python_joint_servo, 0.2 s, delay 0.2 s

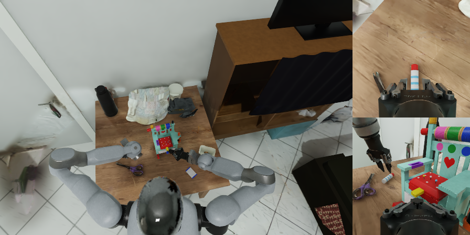R joints -7 38 -73 102 57 8 -4, 447 18 86, 39 84 -38, 91 -42 1, 0. L joints -20 -33 88 -115 -151 -27 -71, 429 287 51, 28 28 -92, 71 -71 0, 35. Camera -81 -37 1403, 52 0 -86, 3 -100 2
right.servo_j([-0.123, 0.671, -1.278, 1.782, 0.990, 0.131, -0.077])
right.gripper.move(0.000)
left.servo_j([-0.346, -0.578, 1.532, -2.005, -2.639, -0.466, -1.247])
left.gripper.move(0.035)

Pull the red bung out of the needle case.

right.servo_j([-0.125, 0.673, -1.279, 1.779, 0.989, 0.134, -0.077])
left.servo_j([-0.312, -0.592, 1.541, -1.964, -2.635, -0.462, -1.206])
left.gripper.move(0.036)
